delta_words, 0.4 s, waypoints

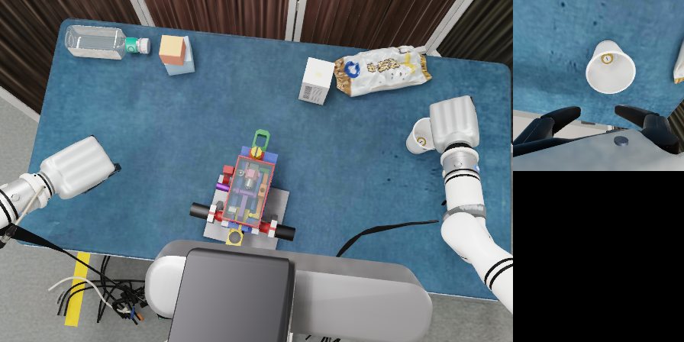R 392 941 290, 26 97 4, -14 -1 99, 36, tips -10 71 130, -9 129 136, -15 88 81, -33 87 76, -52 92 73. L -302 904 180, 0 100 0, 79 -1 62, 0, tips -8 90 130, -5 113 139, 6 89 89, 23 90 84, 42 97 82. Camera 1105, 0 98 21, 100 0 0

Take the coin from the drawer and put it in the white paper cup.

R left 3 up 27 near 48 tipaway 0 open 6t500501500i500499500r500500500 L right 0t500499500i500500500
